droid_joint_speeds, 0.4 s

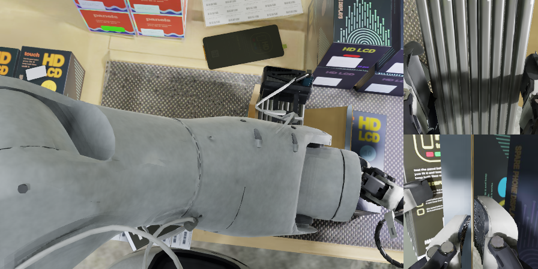R joints -94 -39 91 -116 11 14 54, 378 -188 156, 42 73 -54, 6 -61 -79, 2. L joints -43 -108 42 -89 -120 44 6, 385 -79 174, 34 2 -94, 7 -100 0, 78. Camera 225 11 894, 21 4 -98, 20 -98 0

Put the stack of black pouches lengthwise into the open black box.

[0.00, 0.00, 0.00, 0.00, 0.00, 0.00, 0.00, 1.00, 0.09, 0.00, 0.04, 0.09, 0.09, 0.00, -0.12, 0.69]
